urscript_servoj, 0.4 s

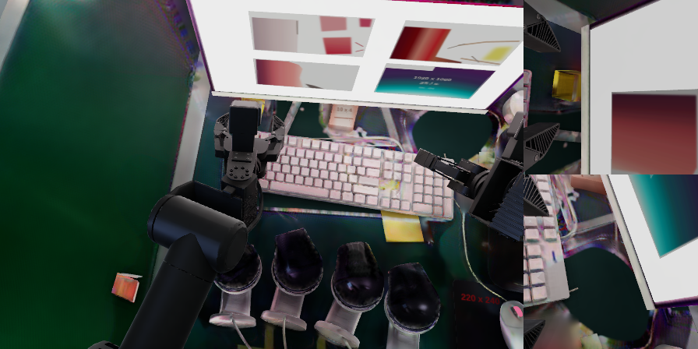R joints -19 -28 10 -90 -78 54 -37, 558 -245 49, 58 16 -80, -16 -94 -30, 107. L joints -13 3 -18 -91 18 38 25, 607 127 62, 85 3 -52, 4 -100 0, 82. Camera 182 57 839, 37 5 -93, 12 -99 0
servoj([-0.3243, -0.4882, 0.1671, -1.5691, -1.3559, 0.9493, -0.6501]) # right
rq_move(1) # right
servoj([-0.2311, 0.0500, -0.3212, -1.5837, 0.3217, 0.6578, 0.4383]) # left
rq_move(61) # left

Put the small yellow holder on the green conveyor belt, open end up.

servoj([-0.3256, -0.4882, 0.1669, -1.5670, -1.3549, 0.9487, -0.6492]) # right
rq_move(0) # right
servoj([-0.2490, 0.0482, -0.3233, -1.5486, 0.3204, 0.6430, 0.4330]) # left
rq_move(64) # left
